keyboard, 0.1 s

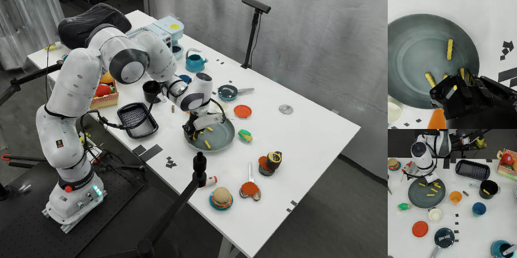R -1 1081 945, -13 99 -8, -86 -15 -48, 22. Camera 1110, 0 74 68, 100 0 0

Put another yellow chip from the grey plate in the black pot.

> x1
